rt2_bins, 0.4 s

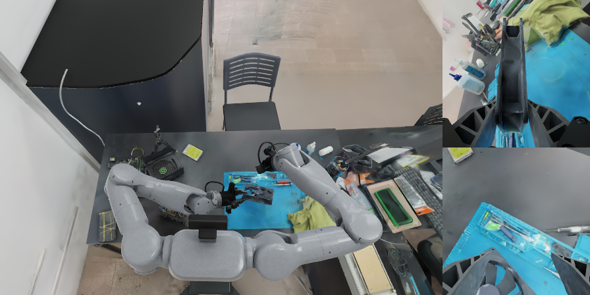R 400 -232 210, 29 24 -93, 50 -86 -7, 59. L 285 -154 138, 31 -85 -44, -73 8 -67, 27. Camera -94 -23 1301, 47 -1 -88, 2 -100 2

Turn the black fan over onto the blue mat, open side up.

0 117 123 115 130 142 149 105 130 135 126 130 85 93 255
